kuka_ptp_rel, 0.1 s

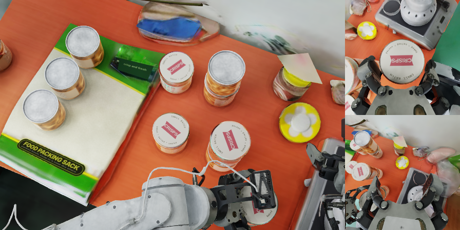R joints -85 -50 90 -130 -53 15 68, 445 -271 255, 75 14 -64, 18 -98 0, 120. L joints 67 -80 -35 -101 70 -13 -50, 318 -147 134, 26 -72 -64, -94 -34 0, 118. Camera 193 1 1051, 29 7 -95, 22 -98 0

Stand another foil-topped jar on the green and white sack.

L: PTP_REL {A1 0.00, A2 0.22, A3 -0.18, A4 -0.34, A5 -0.20, A6 -0.04, A7 -0.20}
L: GRIP(119.8)
